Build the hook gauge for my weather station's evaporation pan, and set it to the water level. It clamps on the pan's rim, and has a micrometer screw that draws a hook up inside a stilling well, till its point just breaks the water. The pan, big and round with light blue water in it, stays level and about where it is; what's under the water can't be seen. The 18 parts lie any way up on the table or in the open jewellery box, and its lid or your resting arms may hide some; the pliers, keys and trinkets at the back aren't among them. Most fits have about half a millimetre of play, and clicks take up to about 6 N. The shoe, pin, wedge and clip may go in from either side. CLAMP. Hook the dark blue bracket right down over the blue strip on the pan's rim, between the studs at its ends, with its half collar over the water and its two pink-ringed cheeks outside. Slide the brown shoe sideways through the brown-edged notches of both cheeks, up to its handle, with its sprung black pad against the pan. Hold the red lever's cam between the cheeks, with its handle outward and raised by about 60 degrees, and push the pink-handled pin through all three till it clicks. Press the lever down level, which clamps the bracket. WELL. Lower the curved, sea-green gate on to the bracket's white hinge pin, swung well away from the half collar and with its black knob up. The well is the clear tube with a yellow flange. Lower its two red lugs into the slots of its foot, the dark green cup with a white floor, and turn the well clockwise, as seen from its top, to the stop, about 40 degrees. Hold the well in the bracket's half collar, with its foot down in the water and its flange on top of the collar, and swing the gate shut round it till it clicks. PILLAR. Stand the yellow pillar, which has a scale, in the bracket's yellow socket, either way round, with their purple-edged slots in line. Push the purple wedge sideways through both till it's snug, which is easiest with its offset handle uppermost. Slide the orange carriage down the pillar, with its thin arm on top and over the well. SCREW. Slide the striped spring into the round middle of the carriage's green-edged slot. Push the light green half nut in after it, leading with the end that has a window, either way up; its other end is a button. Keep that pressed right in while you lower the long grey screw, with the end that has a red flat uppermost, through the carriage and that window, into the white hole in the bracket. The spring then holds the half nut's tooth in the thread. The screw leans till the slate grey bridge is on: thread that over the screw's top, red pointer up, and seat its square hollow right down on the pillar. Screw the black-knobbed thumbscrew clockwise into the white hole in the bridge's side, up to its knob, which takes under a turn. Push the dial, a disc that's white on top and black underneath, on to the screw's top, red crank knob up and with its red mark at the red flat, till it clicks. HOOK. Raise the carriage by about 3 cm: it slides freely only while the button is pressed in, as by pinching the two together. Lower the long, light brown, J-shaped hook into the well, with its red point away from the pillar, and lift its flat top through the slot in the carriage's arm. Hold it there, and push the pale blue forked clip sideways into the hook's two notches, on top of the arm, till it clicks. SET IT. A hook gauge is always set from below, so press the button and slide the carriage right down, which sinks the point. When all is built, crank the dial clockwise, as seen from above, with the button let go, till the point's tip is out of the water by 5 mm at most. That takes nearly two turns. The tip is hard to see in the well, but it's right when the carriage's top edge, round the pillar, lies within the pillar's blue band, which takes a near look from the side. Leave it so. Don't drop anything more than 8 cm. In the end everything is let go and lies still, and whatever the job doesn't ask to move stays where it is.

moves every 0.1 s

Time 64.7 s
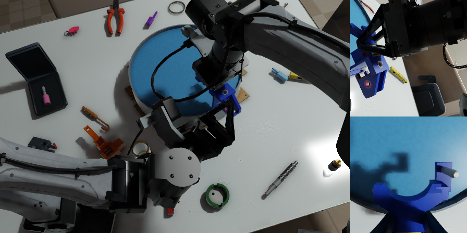C562 R509649355484597520580501560026 L509634327547517587554417487098

R499497502 L516534511496497499500
R499497502 L511525509497498500500
R499498502 L509518511497499500500
R499499501 L509512512497499499500
